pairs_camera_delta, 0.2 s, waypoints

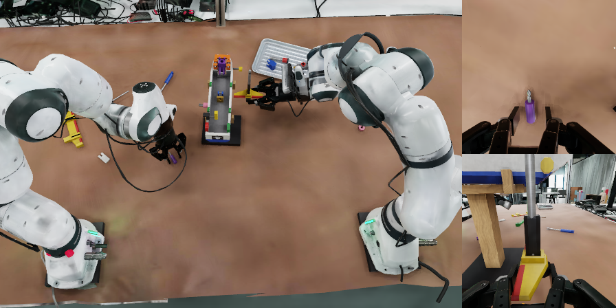R 76 -222 1362, -97 8 24, 3 -90 43, 48. L -215 14 1327, 12 61 78, 85 -47 23, 40. Camera 1221, 0 -43 -90

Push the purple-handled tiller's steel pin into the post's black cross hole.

R: position x=+0 y=+0 z=-1 rotation rx=+0.1 ry=-0.1 rz=+0.0 grip=-40 | L: position x=-3 y=+1 z=+0 rotation rx=-0.1 ry=+0.2 rz=-0.2 grip=+1
